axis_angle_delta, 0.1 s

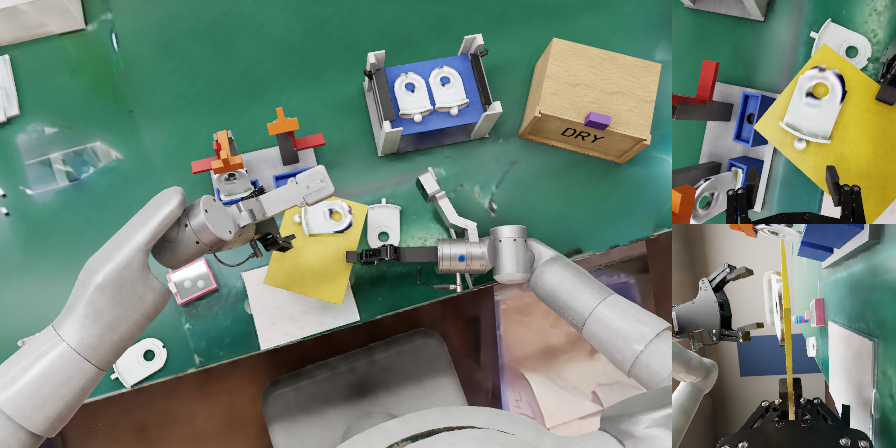R 330 -47 79, 32 95 1, 0 1 -100, 4. L 418 49 132, 19 -38 -90, -98 -14 -15, 65. Camera 173 37 1036, 22 -8 -97, -33 -94 0

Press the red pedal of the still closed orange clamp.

right position: -1.1 -3.7 -0.2; rotation: -0.07 0.09 -0.99 5.5; gripper: 0.0
left position: 0.1 0.4 -0.1; rotation: -0.56 -0.35 0.76 6.6; gripper: 6.5
